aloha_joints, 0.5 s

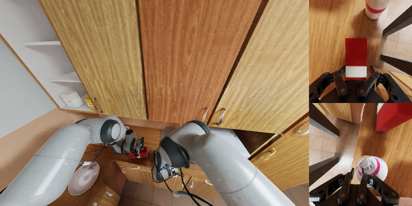R joints 35 71 -2 -113 12 190 -72, 438 -72 96, 13 0 -99, 99 7 13, 31. L joints -4 74 -6 -99 -4 174 84, 544 199 94, 1 -11 -99, -100 -6 0, 85. Camera 71 -9 1068, 82 3 -57, 2 -100 -2
[-0.062, 1.292, -0.098, -1.724, -0.061, 3.030, 1.466, 0.96, 0.613, 1.248, -0.042, -1.969, 0.202, 3.322, -1.251, 0.34]

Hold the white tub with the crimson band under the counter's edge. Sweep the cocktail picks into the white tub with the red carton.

[-0.062, 1.239, -0.098, -1.777, -0.065, 3.033, 1.464, 0.95, 0.614, 1.197, -0.042, -2.021, 0.205, 3.324, -1.252, 0.33]
